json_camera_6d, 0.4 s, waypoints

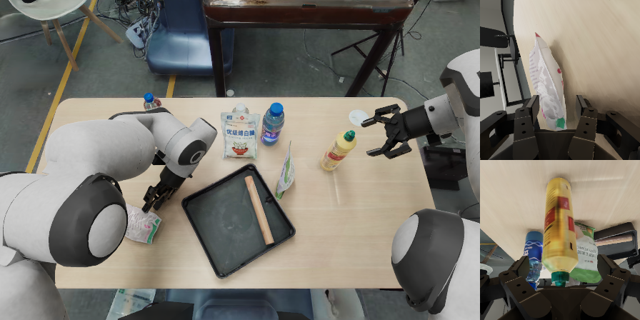R 366 -61 769, -70 28 65, -1 92 -39, 85. L -284 151 867, -58 78 22, 34 0 94, 46. Camera 895, -1 -39 -92
{"right": {"position": [0.366, -0.061, 0.769], "rotation": [0.710, 0.281, 0.646, -0.005, 0.919, -0.394], "gripper": 0.085}, "left": {"position": [-0.284, 0.151, 0.867], "rotation": [-0.736, -0.622, 0.267, 0.345, -0.004, 0.939], "gripper": 0.046}}

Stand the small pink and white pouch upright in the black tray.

{"right": {"position": [0.366, -0.062, 0.769], "rotation": [0.709, 0.280, 0.647, -0.005, 0.920, -0.393], "gripper": 0.085}, "left": {"position": [-0.298, 0.164, 0.859], "rotation": [-0.734, -0.623, 0.271, 0.351, -0.006, 0.936], "gripper": 0.046}}
